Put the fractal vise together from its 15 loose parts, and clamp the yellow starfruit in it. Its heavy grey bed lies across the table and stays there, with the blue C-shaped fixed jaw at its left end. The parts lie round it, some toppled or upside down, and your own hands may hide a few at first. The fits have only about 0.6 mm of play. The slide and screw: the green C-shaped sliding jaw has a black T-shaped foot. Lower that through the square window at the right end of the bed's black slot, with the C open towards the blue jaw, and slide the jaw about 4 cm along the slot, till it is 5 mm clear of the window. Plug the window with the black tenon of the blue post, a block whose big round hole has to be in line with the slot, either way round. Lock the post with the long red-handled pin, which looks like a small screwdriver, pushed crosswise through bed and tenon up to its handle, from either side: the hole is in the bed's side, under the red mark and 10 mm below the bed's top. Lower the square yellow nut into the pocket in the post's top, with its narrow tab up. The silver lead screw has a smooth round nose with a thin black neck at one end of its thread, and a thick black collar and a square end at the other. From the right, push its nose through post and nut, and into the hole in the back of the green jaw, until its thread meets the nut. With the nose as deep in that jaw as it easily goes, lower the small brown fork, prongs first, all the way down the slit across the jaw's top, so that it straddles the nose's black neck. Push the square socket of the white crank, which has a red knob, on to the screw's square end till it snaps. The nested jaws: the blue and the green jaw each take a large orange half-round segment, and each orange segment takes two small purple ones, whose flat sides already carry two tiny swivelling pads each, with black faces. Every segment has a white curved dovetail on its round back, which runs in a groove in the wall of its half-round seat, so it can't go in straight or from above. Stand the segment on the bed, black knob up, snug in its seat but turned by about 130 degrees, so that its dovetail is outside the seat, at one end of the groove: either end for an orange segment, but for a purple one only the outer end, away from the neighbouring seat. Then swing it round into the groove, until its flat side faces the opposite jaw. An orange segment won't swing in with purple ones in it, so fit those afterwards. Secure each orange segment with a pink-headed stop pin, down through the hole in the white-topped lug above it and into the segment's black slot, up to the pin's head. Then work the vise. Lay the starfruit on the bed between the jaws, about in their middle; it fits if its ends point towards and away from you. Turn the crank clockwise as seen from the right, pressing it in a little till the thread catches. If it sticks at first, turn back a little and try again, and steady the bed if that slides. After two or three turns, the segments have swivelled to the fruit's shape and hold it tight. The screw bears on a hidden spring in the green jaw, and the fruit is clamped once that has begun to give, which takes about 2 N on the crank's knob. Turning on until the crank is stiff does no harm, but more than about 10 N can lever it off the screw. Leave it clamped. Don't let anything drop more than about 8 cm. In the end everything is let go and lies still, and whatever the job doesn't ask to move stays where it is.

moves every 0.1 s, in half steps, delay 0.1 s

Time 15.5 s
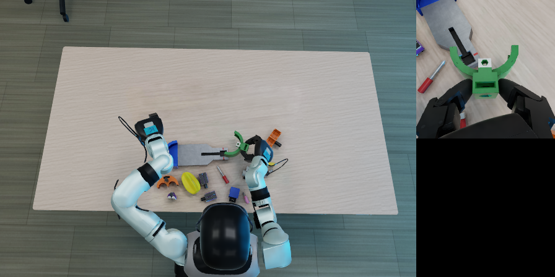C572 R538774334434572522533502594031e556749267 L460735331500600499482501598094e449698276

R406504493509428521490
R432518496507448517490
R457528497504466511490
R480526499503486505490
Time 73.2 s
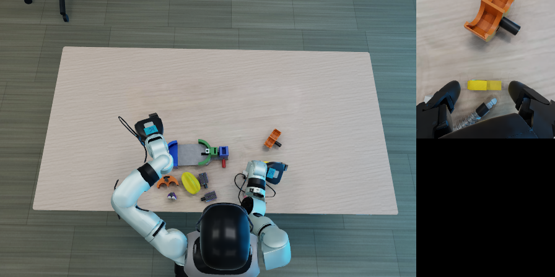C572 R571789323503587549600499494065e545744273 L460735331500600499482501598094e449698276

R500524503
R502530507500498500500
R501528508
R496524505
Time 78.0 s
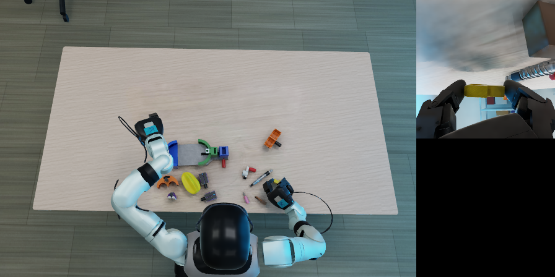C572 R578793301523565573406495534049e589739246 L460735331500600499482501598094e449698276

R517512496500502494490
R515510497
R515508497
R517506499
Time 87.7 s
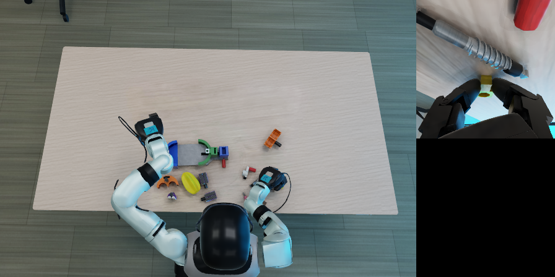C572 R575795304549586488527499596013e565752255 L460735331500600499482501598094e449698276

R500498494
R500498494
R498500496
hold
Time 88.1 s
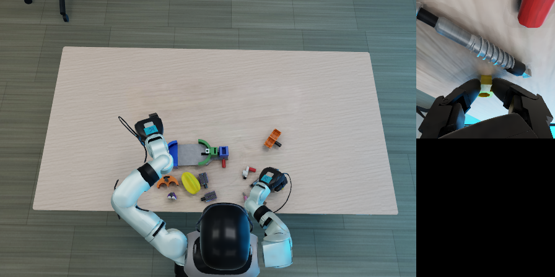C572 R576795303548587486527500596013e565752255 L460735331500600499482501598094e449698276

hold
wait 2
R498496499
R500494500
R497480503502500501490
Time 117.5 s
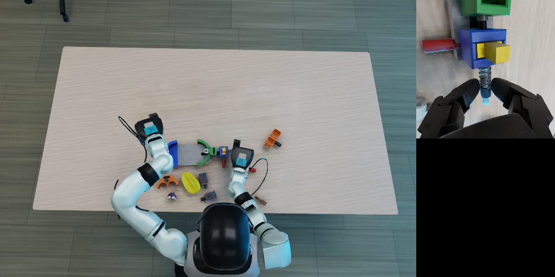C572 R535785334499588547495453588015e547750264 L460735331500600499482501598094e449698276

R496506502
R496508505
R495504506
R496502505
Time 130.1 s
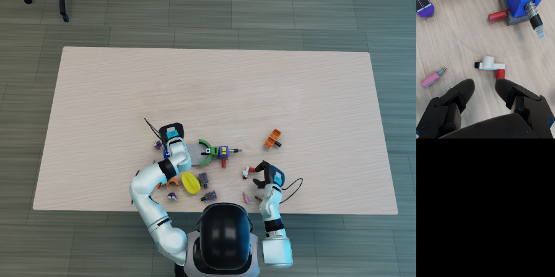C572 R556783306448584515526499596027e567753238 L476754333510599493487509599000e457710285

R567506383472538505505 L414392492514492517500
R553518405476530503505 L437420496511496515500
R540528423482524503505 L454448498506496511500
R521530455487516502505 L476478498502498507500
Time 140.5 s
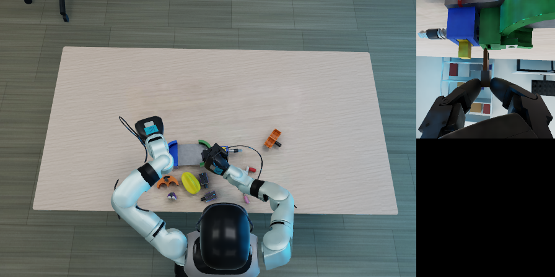C572 R514768332511546588401505510011e564735280 L460734332499600501483498599000e449697276

R500512497
R500512497
R503510497
R503510497
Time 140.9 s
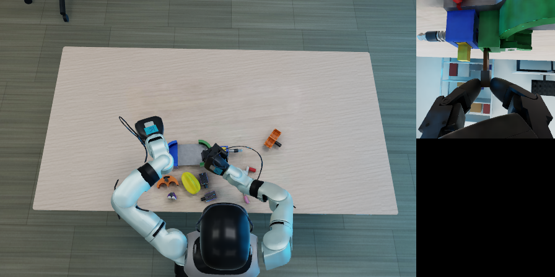C572 R513769332511545588401504510011e563736280 L460734332499600501483498599000e449697276

R504512498
R505514497
R505518497
R507520495
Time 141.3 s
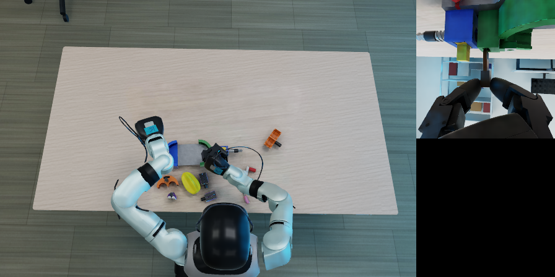C572 R513769332510544589401503510011e563736280 L460734332499600501483498599000e449697276

R507522495
R508520497
R508520497
R507518498
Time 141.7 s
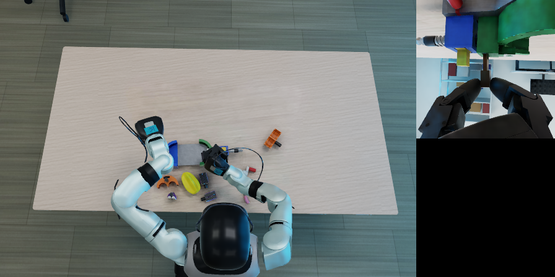C572 R513771332510545589400504509011e562737279 L460734332499600501483498599000e449697276

R504516498
R504518498
R504518498
R503518497
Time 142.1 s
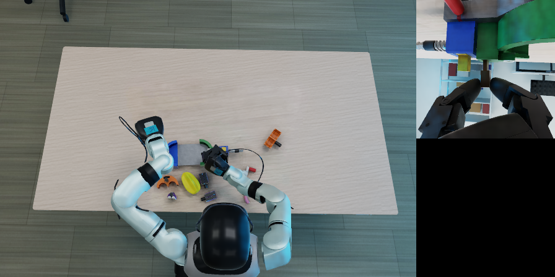C572 R514773332510545589401504509011e562738278 L460734332499600501483498599000e449697276

R504520498
R500500500500500500491
R500500500
hold
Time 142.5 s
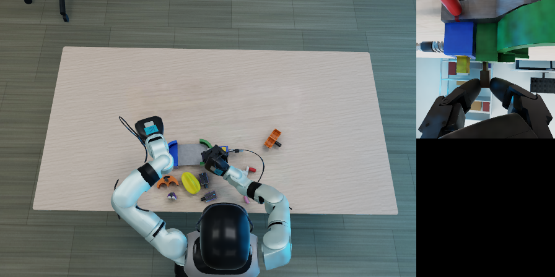C572 R514773332510544589400504509011e561739278 L460734332499600501483498599000e449697276

hold
hold
R501500496
R504498493494502500491
R502500494
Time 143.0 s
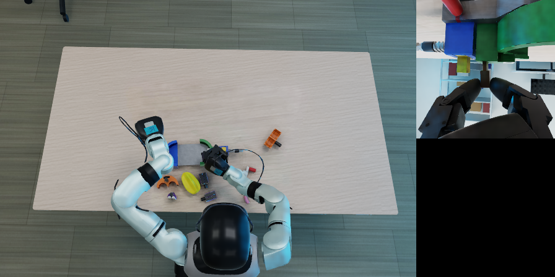C572 R514773332510545589401504509011e561739278 L460734332499600501483498599000e449697276

R501504496
R501510496
R501512496
R501516496
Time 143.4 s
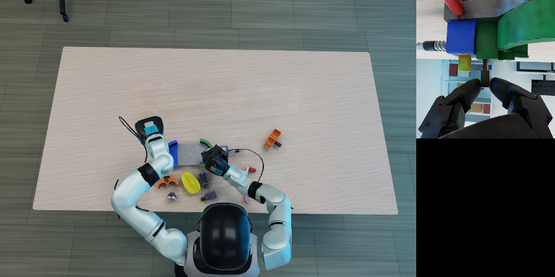C572 R514773332510545589401504510011e562738278 L460734332499600501483498599000e449697276

R501518496
R503520497
R503518497
R503520497
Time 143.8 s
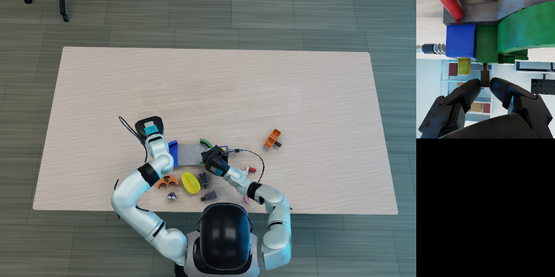C572 R514774332510544589401503510011e561739278 L460734332499600501483498599000e449697276

R504522495494502498492
R500500500500500500492
R500500500
hold
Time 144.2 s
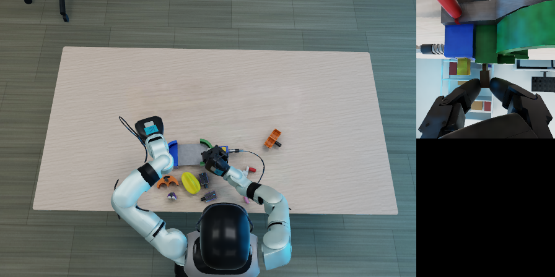C572 R514774332510543590401502510011e560740278 L460734332499600501483498599000e449697276

hold
hold
R501502496496500499492
R501500493493502496492
R501502493493508496492
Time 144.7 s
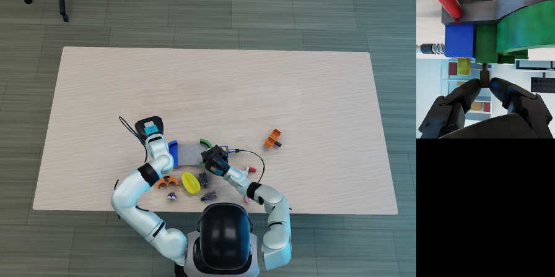C572 R514774332510544589401503510011e560739278 L460734332499600501483498599000e449697276

R500506494494514498492
R501510498498506499492
R503512497498492499492
R501516496498482499491
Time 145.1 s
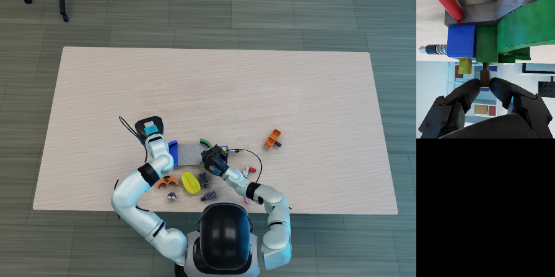C572 R514774332514546588401504514011e560739278 L460734332499600501483498599000e449697276

R501518493497480497491
R503518497496496499491
R504520495496508499491
R505520497496510499491
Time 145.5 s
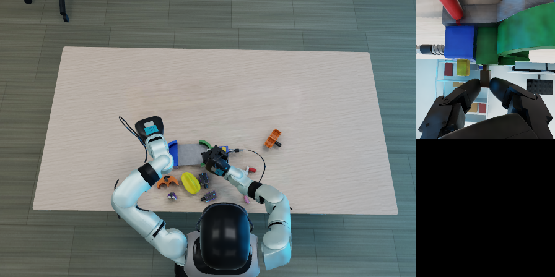C572 R514775332508545589400504507011e561739278 L460734332499600501483498599000e449697276

R505516497497506497491
R504514495
R504512495
R504512495
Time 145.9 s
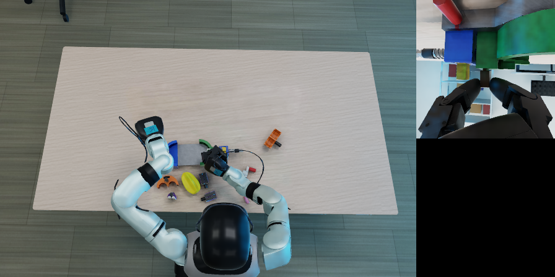C572 R513776332510545589401504510011e559740277 L460734332499600501483498599000e449697276

R504512495
R504512495
R504510495
R504510495
R504508495
R503508497
R503508497
R503506497
R503506497
R500504500
R499500502500500500491
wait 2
R497500500500500500518
R497500500500500500518
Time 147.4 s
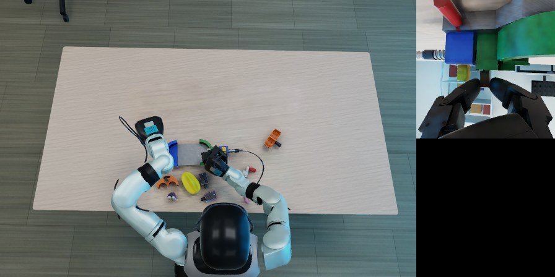C572 R514776332511545589401504510011e559740277 L460734332499600501483498599000e449697276

R496500499500500500513
R495486503505500504510
R495480503506500505508
R493478499503498505506
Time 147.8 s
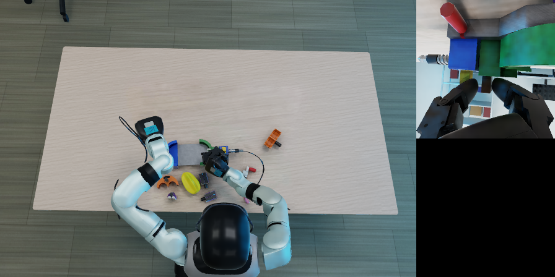C572 R514778331512547588401506511019e560740277 L460734332499600501483498599000e449697276

R494468492503500503506
R492458485502500501505
R500450482500506513505
R510450482496512523505
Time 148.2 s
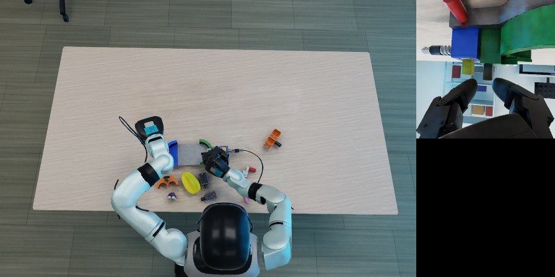C572 R515772329513547587401504513020e564739277 L460734332499600501483498599000e449697276

R538466493492530546505
R557480504489544565505
R579496515485558579508
R588500523485562582508
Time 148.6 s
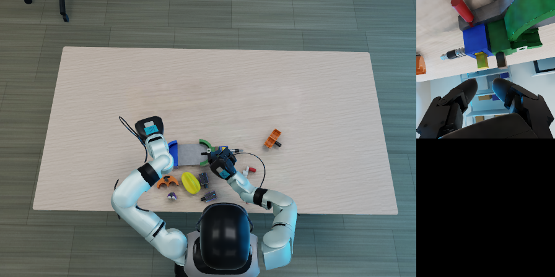C572 R522770328515557581407480532021e568741274 L460734332499600501483498599000e449697276

R593504524483564583507
R593506524483564583506
R594506523485564585505
R594508523485564585505
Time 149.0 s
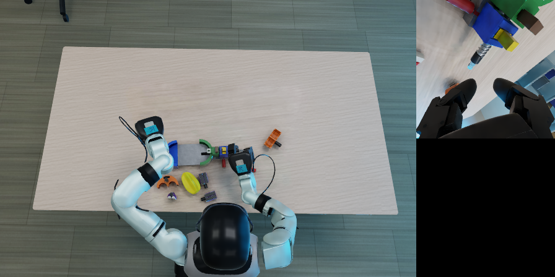C572 R538773331512574566445449567023e569746266 L460734332499600501483498599000e449697276

R592512522483564583505
R591512520483562583505
R593516517485562582505
R595518516483562581505
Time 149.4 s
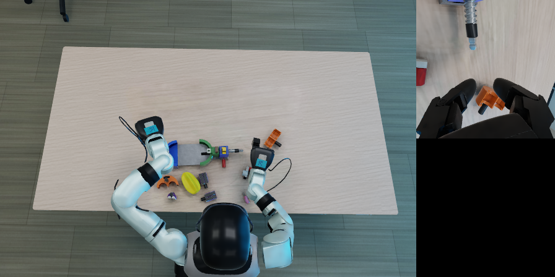C572 R557777335494584554511447584023e568748263 L460734332499600501483498599000e449697276

R582524518485554572505
R572530517485546564505
R545528515492530540505
R525524511496516523505
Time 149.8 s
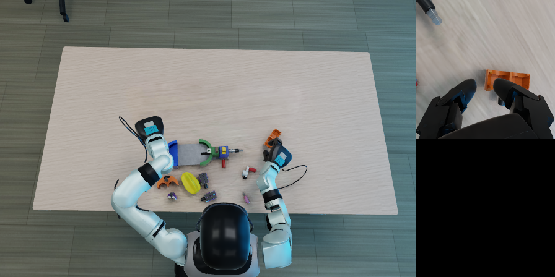C572 R569781337479584551550465579023e567748264 L460734332499600501483498599000e449697276

R506512508501506508505
R503500505502502501505
R498494506503498500505
R498492506503498497505
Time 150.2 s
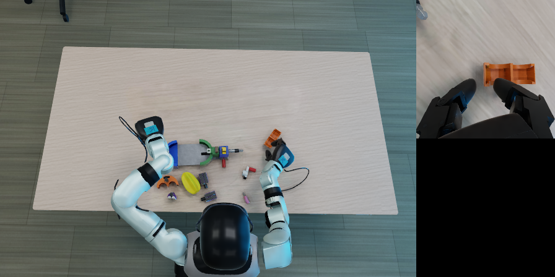C572 R571784337476583550558471576023e566747266 L460734332499600501483498599000e449697276

R498492506503496497505
R498492506503498497505
R496494505503498497505
R497494503
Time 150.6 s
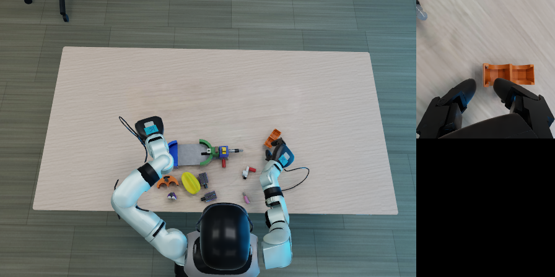C572 R571784338476583550557470576023e566747266 L460734332499600501483498599000e449697276

R499496502
hold
hold
Re525486508
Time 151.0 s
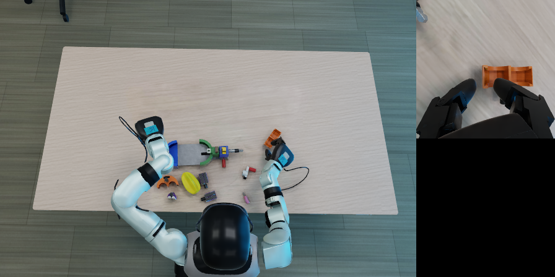C572 R571783338476583551557469576023e567747267 L460734332499600501483498599000e449697276

Re532480512
R494506498498500506500
R491510495498500506500
R504502498
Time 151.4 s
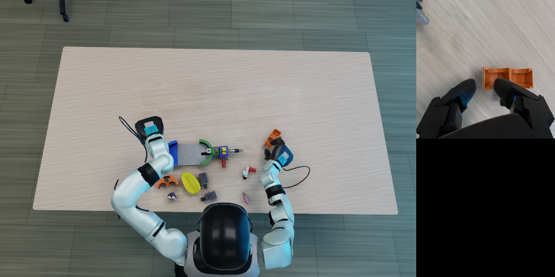C572 R570783338475582551556470577024e569745268 L460734332499600501483498599000e449697276

R513500498
R510500498
R504502498
hold
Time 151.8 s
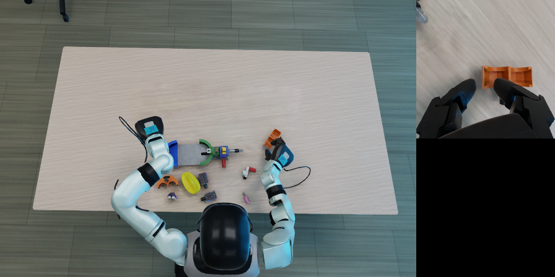C572 R570783338476582551557469577024e570745268 L460734332499600501483498599000e449697276

hold
hold
hold
hold
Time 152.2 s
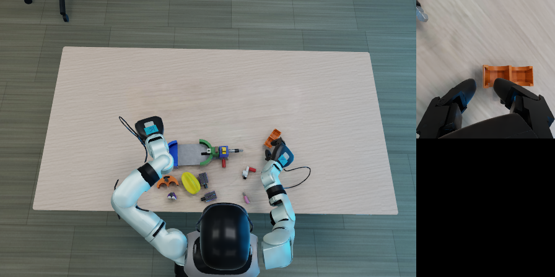C572 R571783338476583551557469576024e569745268 L460734332499600501483498599000e449697276

R502502504
R502508507498498499500
R502518510
R496528510
R498528509
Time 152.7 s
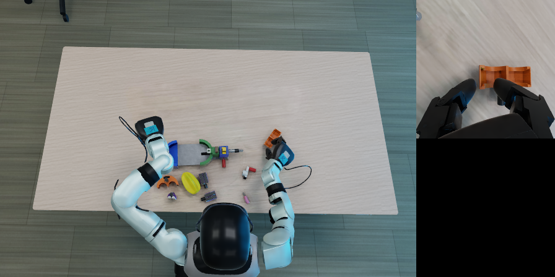C572 R571785340476583551556469577024e568744270 L460734332499600501483498599000e449697276

R502524504
R500514500
R498506499
R497502500501498498475
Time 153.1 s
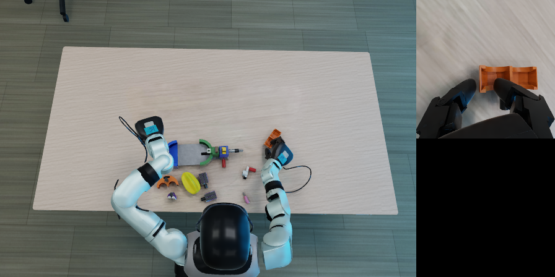C572 R571788340476583551557470577024e565743273 L460734332499600501483498599000e449697276

R497500500501498498475
R497502500500498497483
R496500502500498497494
R497500500498498499494
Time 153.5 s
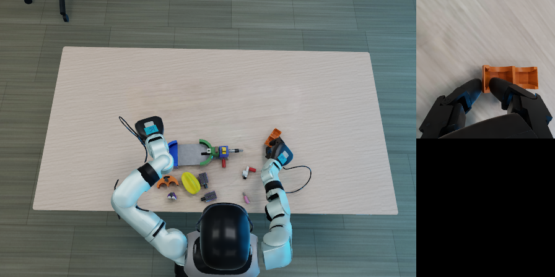C572 R571788340476583551556469577009e565743273 L460734332499600501483498599000e449697276

R497500500500498500494
hold
hold
hold
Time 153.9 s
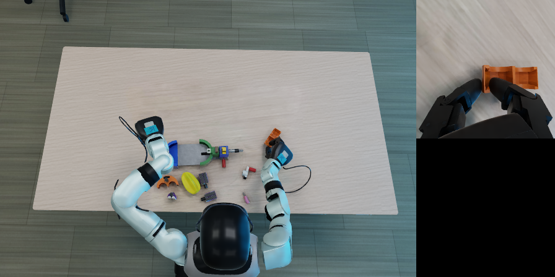C572 R571788341476583551556469577009e565743273 L460734332499600501483498599000e449697276

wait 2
R502496501
R502490501
R500478500501496496494
R497470497504494493494
R482466490513480482494
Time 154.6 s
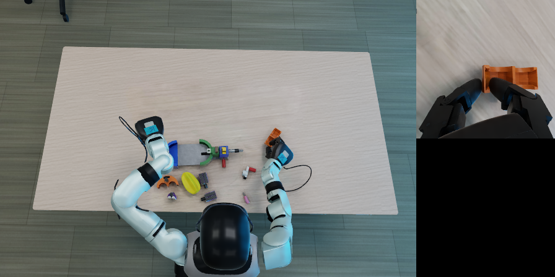C572 R571786340477583550554468578009e568744270 L460734332499600501483498599000e449697276

R472464481521470473494
R460464473528456461494
R454464471535448453494
R448466468539444452494
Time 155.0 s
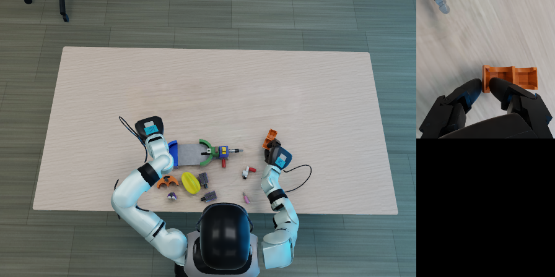C572 R567782336481582554531453582009e573745264 L460734332499600501483498599000e449697276

R446468464539442452494
R446468464539442452494
R450470463539442449494
R450474460537442450494
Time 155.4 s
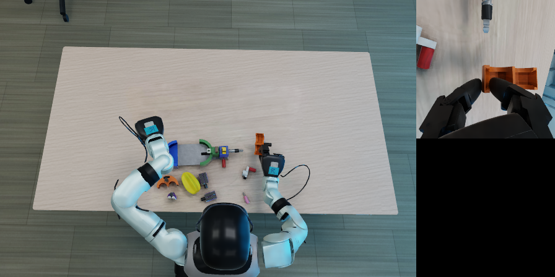C572 R557777328483573566479432570009e579744258 L460734332499600501483498599000e449697276

R450476457537442450494
R450482457536444452494
R452486458537444450494
R453490459537444450494
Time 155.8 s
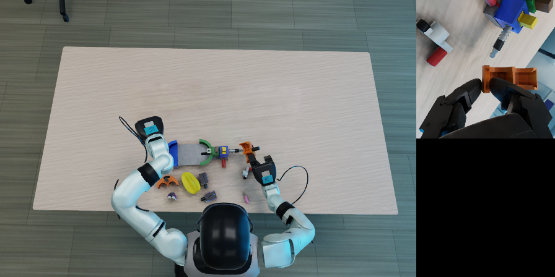C572 R548774320478564573437433540009e583741258 L460734332499600501483498599000e449697276

R456494459537444450494
R456506456537444450494
R457514458537444450494
R460526460539446449494
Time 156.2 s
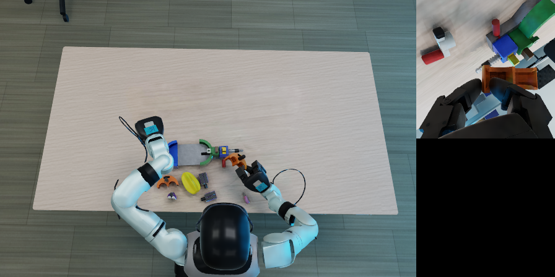C572 R539775313468555577412452498008e584739260 L460734332499600501483498599000e449697276

R460532460537446448494
R463536460535450451494
R463534463535452453494
R474536475527464465494
